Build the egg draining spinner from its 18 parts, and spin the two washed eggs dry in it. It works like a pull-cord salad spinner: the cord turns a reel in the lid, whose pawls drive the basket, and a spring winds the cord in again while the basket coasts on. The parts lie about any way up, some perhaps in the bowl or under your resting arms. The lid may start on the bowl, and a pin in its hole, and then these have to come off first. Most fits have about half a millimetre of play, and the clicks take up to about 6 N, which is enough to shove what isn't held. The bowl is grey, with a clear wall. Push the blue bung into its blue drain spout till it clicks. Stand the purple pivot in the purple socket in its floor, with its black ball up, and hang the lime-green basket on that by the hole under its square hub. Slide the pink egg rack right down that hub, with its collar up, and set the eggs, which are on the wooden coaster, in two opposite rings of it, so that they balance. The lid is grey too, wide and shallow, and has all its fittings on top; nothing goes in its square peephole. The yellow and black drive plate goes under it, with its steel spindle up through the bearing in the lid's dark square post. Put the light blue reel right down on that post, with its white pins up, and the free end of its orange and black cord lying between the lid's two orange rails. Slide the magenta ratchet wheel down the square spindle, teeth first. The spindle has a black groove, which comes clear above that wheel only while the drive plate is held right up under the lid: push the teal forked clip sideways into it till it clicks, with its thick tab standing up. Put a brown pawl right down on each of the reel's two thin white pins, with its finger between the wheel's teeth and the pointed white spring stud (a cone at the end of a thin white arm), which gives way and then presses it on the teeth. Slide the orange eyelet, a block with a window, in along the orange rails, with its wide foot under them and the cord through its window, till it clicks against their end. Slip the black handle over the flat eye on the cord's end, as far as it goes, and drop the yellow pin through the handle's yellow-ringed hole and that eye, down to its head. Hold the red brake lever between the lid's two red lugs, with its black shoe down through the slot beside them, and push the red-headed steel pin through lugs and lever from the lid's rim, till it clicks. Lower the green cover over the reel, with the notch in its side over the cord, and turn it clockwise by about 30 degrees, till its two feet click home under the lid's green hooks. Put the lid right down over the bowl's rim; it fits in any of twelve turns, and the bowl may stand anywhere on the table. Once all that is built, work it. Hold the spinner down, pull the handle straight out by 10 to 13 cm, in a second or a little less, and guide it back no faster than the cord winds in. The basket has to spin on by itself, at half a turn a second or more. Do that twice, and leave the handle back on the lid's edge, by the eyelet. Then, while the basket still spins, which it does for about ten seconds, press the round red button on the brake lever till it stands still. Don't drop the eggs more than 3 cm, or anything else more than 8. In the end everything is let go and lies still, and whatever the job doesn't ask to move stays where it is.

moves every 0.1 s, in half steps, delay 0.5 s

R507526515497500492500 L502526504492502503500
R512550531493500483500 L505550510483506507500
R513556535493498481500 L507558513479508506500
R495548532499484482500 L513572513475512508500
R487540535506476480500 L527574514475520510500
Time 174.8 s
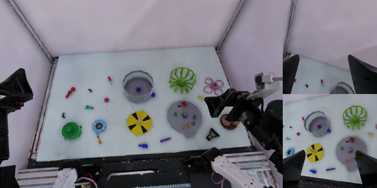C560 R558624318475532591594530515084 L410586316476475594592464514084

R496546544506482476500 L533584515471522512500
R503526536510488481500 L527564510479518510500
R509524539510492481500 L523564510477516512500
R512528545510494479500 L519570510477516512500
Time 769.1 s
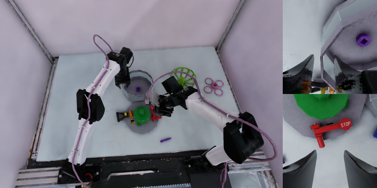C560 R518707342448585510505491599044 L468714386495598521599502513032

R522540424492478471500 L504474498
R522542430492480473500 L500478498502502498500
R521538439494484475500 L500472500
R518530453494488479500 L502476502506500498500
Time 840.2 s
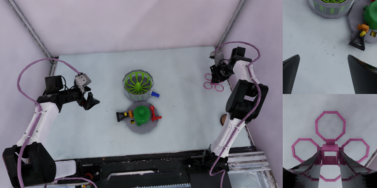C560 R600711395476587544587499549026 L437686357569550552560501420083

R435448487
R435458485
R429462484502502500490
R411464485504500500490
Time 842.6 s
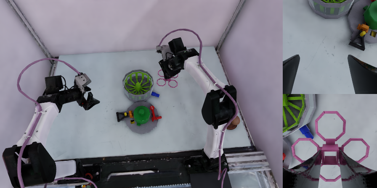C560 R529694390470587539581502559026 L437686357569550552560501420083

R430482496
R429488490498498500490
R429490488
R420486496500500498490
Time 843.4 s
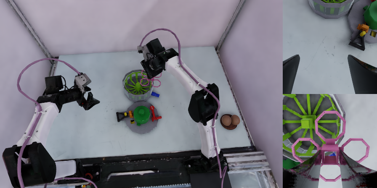C560 R505694391468586539579502561027 L437686357569550552560501420083

R464496493
R473504490
R483504491
R488504495
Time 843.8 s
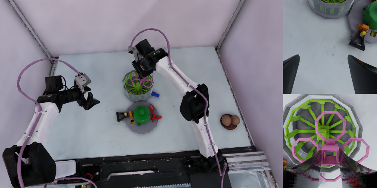C560 R494695391467586539578502562027 L437686357569550552560501420083

R490504497
R490508497
R488506499
R488510499
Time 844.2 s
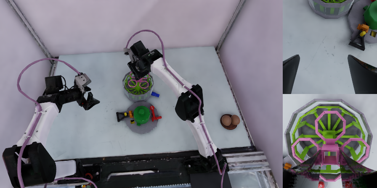C560 R490698390467586538578503562027 L437686357569550552560501420083

R488504501
R486498501506498502490
R486486503508498503490
R486480503508498503490
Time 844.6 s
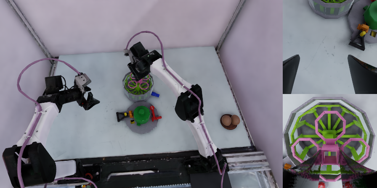C560 R490700390468587537579503561027 L437686357569550552560501420083

R486476501508498503490
R488478499508498503490
R488478499506498502490
R490476499506498502490
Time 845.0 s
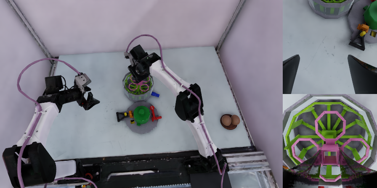C560 R490704390469588536579503561027 L437686357569550552560501420083

R490472501506498502490
R492472501506498502490
R494472504506498502490
R498476504
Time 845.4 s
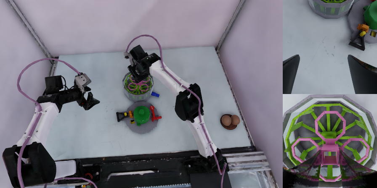C560 R490705390469588536579503561027 L437686357569550552560501420083

R502482502
R502488500
R504490498
R504490498
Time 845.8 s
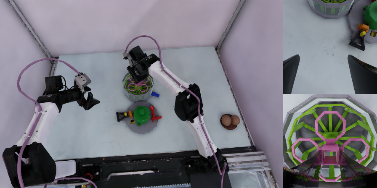C560 R488704390469588537579502562027 L437686357569550552560501420083

R504494498
R504494498
R504496498
R502496500
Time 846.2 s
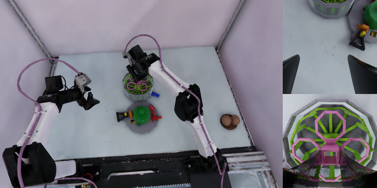C560 R488703390468587538579502562027 L437686357569550552560501420083

hold
hold
hold
hold
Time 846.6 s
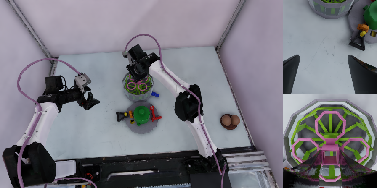C560 R488702390468587538578502562027 L437686357569550552560501420083

R500508502
R500514502
R500516502
R500522502
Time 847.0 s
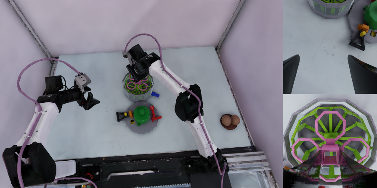C560 R488702390468587538578502562027 L437686357569550552560501420083

R500528502
R500528502
R498528504
R498526504
R498526506
R498528504
R498526504
R498528504
R498530504
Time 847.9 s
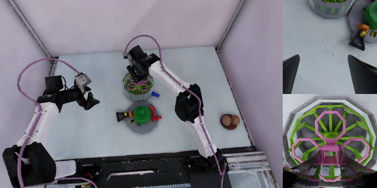C560 R488703390468587538578502562027 L437686357569550552560501420083

R498530504
R498532504
R498536504
R498532504
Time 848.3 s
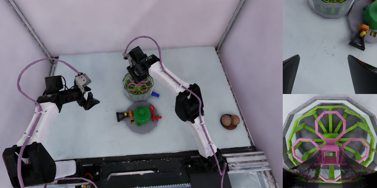C560 R488705390468587538578502562027 L437686357569550552560501420083

R498530504
R498534504
R500534502
R498534502
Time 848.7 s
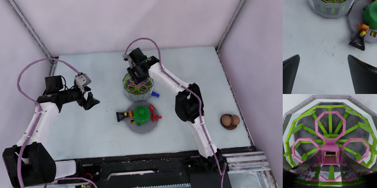C560 R488708390468587538578502562027 L437686357569550552560501420083

R498534502
R498534502
R498534502
R498532502
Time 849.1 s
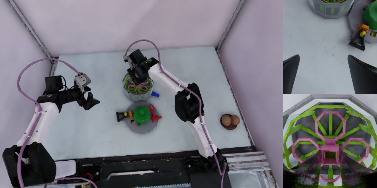C560 R488710390468587538578502562027 L437686357569550552560501420083

R500534502
R500534502
R500536502
R500534502
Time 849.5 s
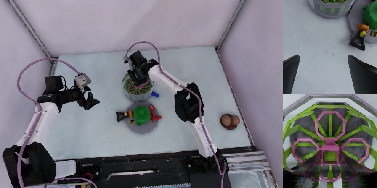C560 R488712390468587538578502562027 L437686357569550552560501420083

R500532502
R500530500
R500526500
R500528500
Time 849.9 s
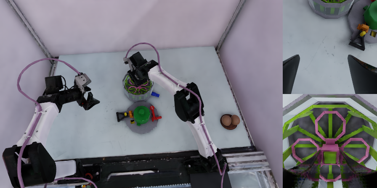C560 R488714390468587538578501562027 L437686357569550552560501420083

R500526500
R500526500
R500522500
R500518500
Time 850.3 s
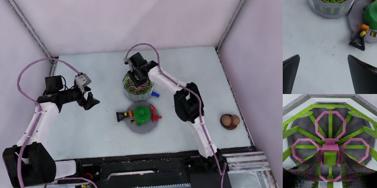C560 R488715390468586538578501562027 L437686357569550552560501420083

R500516500
R500500500
R500500500500500500490
hold
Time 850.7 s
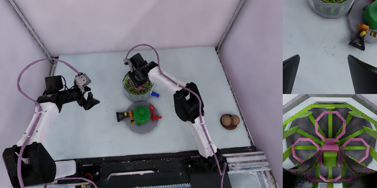C560 R488716390468586539578501562027 L437686357569550552560501420083

hold
R500502500500500500531
R500500500500500500531
R500500500500500500526
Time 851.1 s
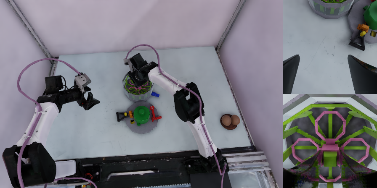C560 R488716390467586539578501562027 L437686357569550552560501420083

hold
hold
hold
R502490498
R502480498
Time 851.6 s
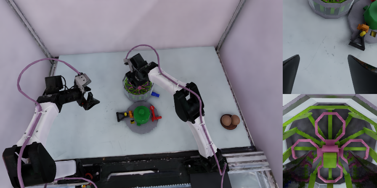C560 R488716390467586539578501562055 L437686357569550552560501420083

R506458500
R510438503
R508418505
R510414501
R536426483496498496500
R561442467493496493500
R584454455491494491500
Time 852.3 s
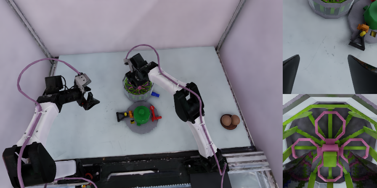C560 R488715390467586539578501562056 L437686357569550552560501420083

R598456452491494493500
R600456454492492495500
R569470465494492498500
R563482463494490496500
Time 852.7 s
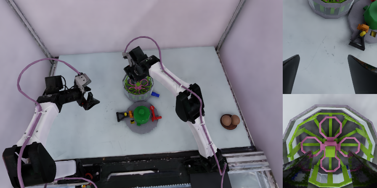C560 R488704391466585541578501563056 L437686357569550552560501420083

R566490459492488495500
R582494452491488493500
R559486463494490498500
R567480467496490500509
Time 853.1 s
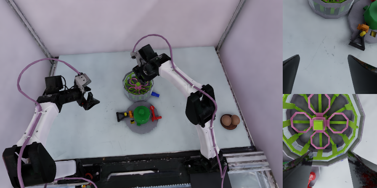C560 R501697386469587539577499564056 L437686357569550552560501420083

R567486461494490498509
R582496452490488497507
R561498463492490497500
R565498461492490497508
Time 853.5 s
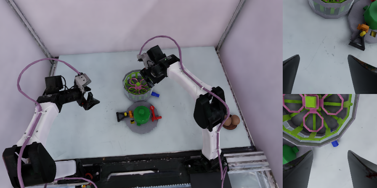C560 R511696380470589535574498567056 L437686357569550552560501420083

R566500457492488497508
R579506446490486495506
R560502457490488497500
R564500459490490497508
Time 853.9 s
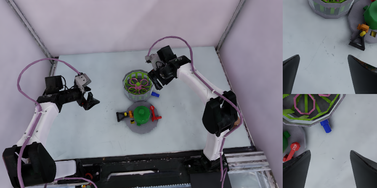C560 R522694376471589534572497569065 L437686357569550552560501420083

R564502455490488497508
R579510444486486497506
R562508451488488499500
R564504453490488499500
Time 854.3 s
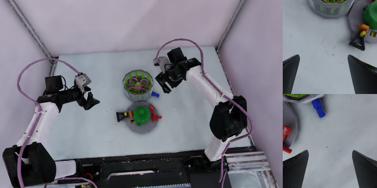C560 R532694372471590533570496571072 L437686357569550552560501420083

R562506451488486499500
R573510442486486497500
R556508450486488499500
R558508449486488499500
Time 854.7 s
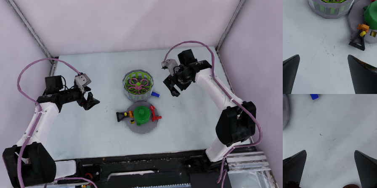C560 R543693368473591531568495574080 L437686357569550552560501420083

R559508445486486499500
R571510438484486499500
R557508446486488501500
R557508446486488501500
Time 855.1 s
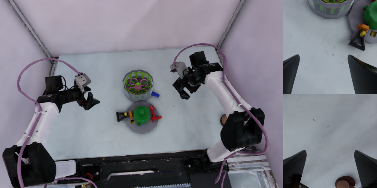C560 R554693364474592530565494576080 L437686357569550552560501420083

R555510444486484501500
R565514435484484501500
R551512446486488503500
R549516446486486503500
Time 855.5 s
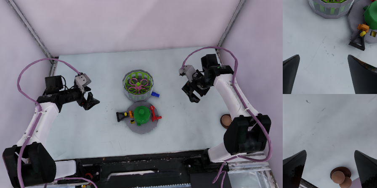C560 R565693359476593528563493578080 L437686357569550552560501420083

R549520444486484505500
R561526439484484505500
R547522446486488505500
R540526449486486505500
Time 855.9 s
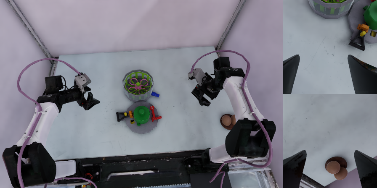C560 R576693355478594526560492580080 L437686357569550552560501420083

R540534447488486505500
R553540442486486505500
R542534449487490507500
R536532457490488505500
